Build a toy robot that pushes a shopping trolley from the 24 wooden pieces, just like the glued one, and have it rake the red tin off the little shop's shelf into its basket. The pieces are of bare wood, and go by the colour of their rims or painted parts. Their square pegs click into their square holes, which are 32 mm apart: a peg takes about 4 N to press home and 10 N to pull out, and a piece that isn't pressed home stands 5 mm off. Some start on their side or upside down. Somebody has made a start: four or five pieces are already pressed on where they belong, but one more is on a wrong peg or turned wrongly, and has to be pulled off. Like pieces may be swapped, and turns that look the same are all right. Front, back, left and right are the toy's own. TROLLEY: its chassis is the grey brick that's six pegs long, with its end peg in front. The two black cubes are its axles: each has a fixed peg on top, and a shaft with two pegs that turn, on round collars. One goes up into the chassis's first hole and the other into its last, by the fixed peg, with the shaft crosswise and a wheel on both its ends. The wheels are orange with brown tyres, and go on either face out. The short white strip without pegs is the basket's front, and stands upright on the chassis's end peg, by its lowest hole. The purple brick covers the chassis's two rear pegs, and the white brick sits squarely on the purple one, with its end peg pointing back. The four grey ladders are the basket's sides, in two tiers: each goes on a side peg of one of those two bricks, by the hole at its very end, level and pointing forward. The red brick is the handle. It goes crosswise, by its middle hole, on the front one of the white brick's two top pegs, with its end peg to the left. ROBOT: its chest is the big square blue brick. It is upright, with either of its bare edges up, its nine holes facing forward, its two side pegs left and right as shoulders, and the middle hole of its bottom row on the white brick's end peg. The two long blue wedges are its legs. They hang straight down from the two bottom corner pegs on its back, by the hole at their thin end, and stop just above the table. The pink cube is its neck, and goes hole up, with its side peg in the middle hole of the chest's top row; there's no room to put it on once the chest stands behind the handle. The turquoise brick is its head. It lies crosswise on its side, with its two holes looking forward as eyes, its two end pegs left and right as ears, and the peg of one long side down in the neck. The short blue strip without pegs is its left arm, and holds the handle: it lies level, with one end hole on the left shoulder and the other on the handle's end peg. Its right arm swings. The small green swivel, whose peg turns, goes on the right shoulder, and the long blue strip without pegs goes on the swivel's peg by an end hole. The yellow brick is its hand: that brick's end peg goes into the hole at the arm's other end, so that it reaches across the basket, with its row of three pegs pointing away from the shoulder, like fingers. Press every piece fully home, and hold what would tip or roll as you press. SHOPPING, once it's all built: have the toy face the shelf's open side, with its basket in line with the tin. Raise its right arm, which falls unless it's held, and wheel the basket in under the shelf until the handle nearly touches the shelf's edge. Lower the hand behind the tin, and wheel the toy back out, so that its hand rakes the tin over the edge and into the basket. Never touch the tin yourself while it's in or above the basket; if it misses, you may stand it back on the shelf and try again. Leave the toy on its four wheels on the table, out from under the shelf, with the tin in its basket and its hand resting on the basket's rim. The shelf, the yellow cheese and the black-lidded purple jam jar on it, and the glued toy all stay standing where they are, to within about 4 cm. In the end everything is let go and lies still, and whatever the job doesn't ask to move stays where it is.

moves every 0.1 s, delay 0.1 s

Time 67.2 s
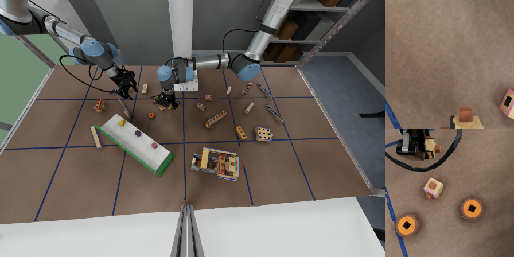C565 R412663383523597494465503406067 L471688378502600499409502542043

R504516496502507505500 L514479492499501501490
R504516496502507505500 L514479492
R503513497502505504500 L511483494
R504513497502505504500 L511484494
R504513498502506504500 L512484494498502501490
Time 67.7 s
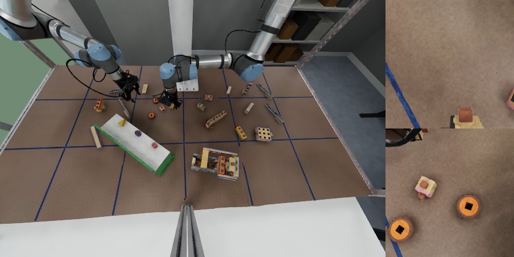C565 R413667381518598495459503409067 L475683376501600498410502543043

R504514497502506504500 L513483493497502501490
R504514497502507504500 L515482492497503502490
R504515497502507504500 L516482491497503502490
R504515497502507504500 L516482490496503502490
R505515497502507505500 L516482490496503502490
